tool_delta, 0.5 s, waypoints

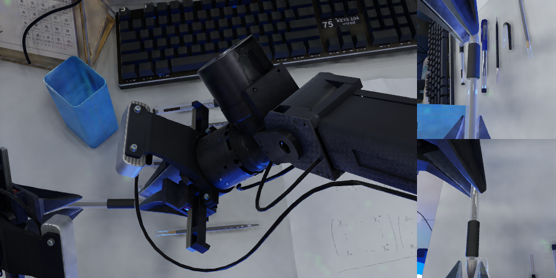R -100 611 299, -77 63 -6, 1 11 99, 13. L -187 617 296, 66 49 57, -2 77 -64, 10. Camera 715, -5 85 52, 100 6 0

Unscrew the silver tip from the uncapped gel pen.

R499500501496500495487 L500500500495500496490
